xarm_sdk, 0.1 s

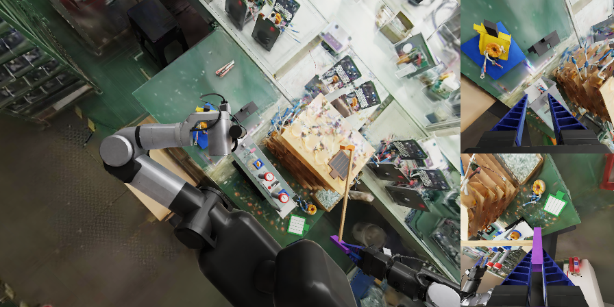R 292 -338 329, -6 43 -90, -62 -72 -30, 18. L 286 334 291, 40 -5 -92, 75 -56 35, 44. Camera 75 312 1058, 18 -4 -98, 71 -68 16
right.set_servo_cartesian([291.9, -337.6, 329.1, -161.5, 18.4, -34.7])
right.set_gripper_position(147)
left.set_servo_cartesian([286.1, 333.8, 291.2, 158.9, -10.7, 57.4])
left.set_gripper_position(361)

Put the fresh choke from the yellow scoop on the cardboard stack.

right.set_servo_cartesian([284.1, -363.5, 321.7, -162.8, 17.3, -31.6])
right.set_gripper_position(0)
left.set_servo_cartesian([278.5, 357.0, 276.9, 159.7, -11.5, 55.9])
left.set_gripper_position(372)
